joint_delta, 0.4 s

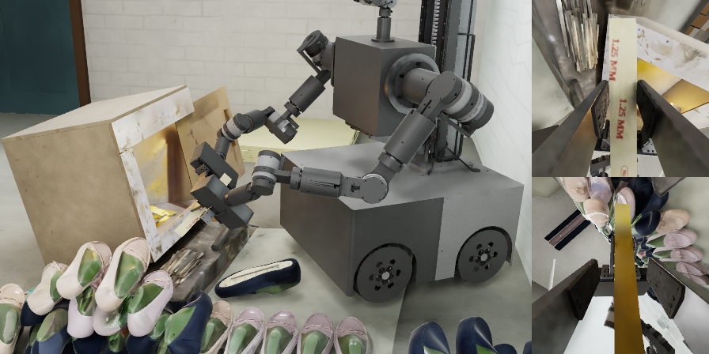R joints 136 -87 35 63 80 -26 -97, 541 -12 250, 44 85 -30, -65 7 -75, 50. L joints -124 -95 123 -63 -57 47 -72, 578 41 219, 34 -80 -49, 66 -17 73, 28. Camera 960 1612 909, -33 -88 -34, -94 35 0

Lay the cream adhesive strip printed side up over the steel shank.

R510541500567460477576501 L500500500500500500500494
